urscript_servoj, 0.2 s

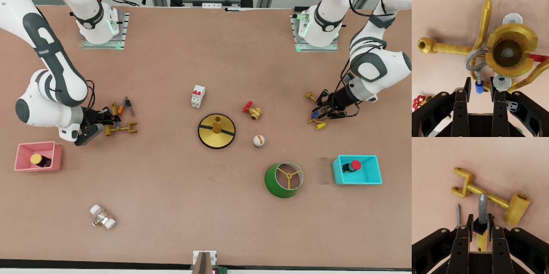R joints -4 24 10 -125 28 129 -44, 471 -388 52, -28 41 -87, 37 -78 -50, 24. L joints 5 14 -4 -149 -71 151 -71, 413 473 30, 10 -46 -88, 70 66 -26, 34. Camera 889 6 1027, -34 -1 -94, -1 100 0
servoj([-0.0763, 0.4205, 0.1733, -2.1754, 0.4825, 2.2523, -0.7592]) # right
rq_move(187) # right
servoj([0.0843, 0.2388, -0.0641, -2.6011, -1.2310, 2.6331, -1.2318]) # left
rq_move(156) # left

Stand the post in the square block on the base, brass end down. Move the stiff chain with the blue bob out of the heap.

servoj([-0.0695, 0.4620, 0.1804, -2.1633, 0.4862, 2.2796, -0.7644]) # right
rq_move(185) # right
servoj([0.0815, 0.2356, -0.0670, -2.6023, -1.2328, 2.6354, -1.2339]) # left
rq_move(155) # left
